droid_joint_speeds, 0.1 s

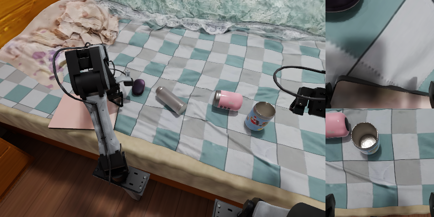R joints -13 76 97 -83 -7 -12, 272 -274 304, 47 1 -88, 0 -100 -1, 98. L joints 34 126 96 -76 12 84, 310 398 29, -11 -33 -94, -73 -62 30, 98. Camera -113 8 699, 54 21 -82, 35 -94 -1

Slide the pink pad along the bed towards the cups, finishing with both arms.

[0.00, 0.00, 0.00, 0.00, 0.00, 0.00, 0.00, -0.11, -0.17, -0.25, 0.04, -0.18, 0.00, 0.00]
